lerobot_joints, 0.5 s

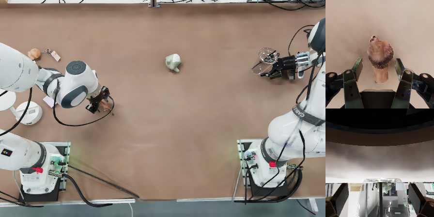R joints -13 41 -22 -114 65 97 19, 479 -610 16, 11 86 -51, -99 14 1, 85. L joints -21 3 -23 -162 -6 165 -97, 264 267 34, -1 -1 -100, 84 -55 0, 62. Camera -157 -17 1035, 37 -2 -93, -3 -100 1
{"right_j1.pos": -13.1, "right_j2.pos": 41.2, "right_j3.pos": -21.9, "right_j4.pos": -114.4, "right_j5.pos": 65.4, "right_j6.pos": 97.2, "right_j7.pos": 19.5, "right_grip.pos": 100, "left_j1.pos": -20.9, "left_j2.pos": 3.0, "left_j3.pos": -23.5, "left_j4.pos": -161.6, "left_j5.pos": -5.9, "left_j6.pos": 165.3, "left_j7.pos": -96.7, "left_grip.pos": 73}

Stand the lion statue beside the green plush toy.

{"right_j1.pos": -14.2, "right_j2.pos": 40.7, "right_j3.pos": -20.1, "right_j4.pos": -115.8, "right_j5.pos": 67.4, "right_j6.pos": 92.6, "right_j7.pos": 18.7, "right_grip.pos": 100, "left_j1.pos": -21.9, "left_j2.pos": 3.7, "left_j3.pos": -22.1, "left_j4.pos": -161.2, "left_j5.pos": -0.9, "left_j6.pos": 165.5, "left_j7.pos": -101.1, "left_grip.pos": 7}
